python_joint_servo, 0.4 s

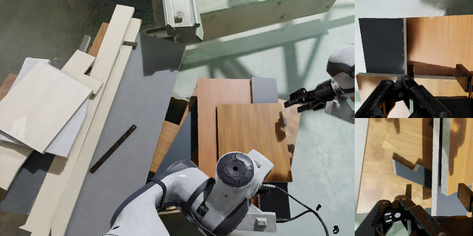R joints -23 20 -4 -116 33 122 -40, 539 -476 87, 8 46 -88, 16 87 47, 65. L joints -46 9 -15 -130 -15 151 -42, 263 -222 117, -4 -27 -96, 15 95 -27, 61. Camera 194 -11 913, 39 -5 -92, -12 -99 0
right.servo_j([-0.407, 0.345, -0.070, -2.017, 0.580, 2.131, -0.698])
right.gripper.move(0.065)
left.servo_j([-0.805, 0.165, -0.270, -2.265, -0.260, 2.638, -0.730])
left.gripper.move(0.061)

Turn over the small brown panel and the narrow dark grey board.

right.servo_j([-0.573, 0.346, -0.078, -2.072, 0.746, 1.892, -0.946])
left.servo_j([-0.751, 0.035, -0.242, -2.381, -0.295, 2.582, -0.642])
left.gripper.move(0.054)
